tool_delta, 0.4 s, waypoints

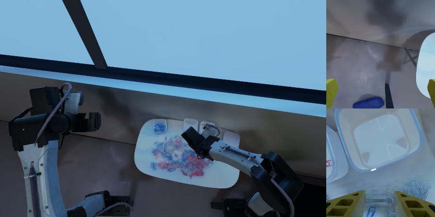R 191 865 269, 21 86 47, 86 6 -50, 30. L -299 581 259, -1 88 48, 100 0 1, 94. Camera 898, -1 89 46, 100 1 0

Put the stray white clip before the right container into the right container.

R517499485502503494497 L500500500500500500500
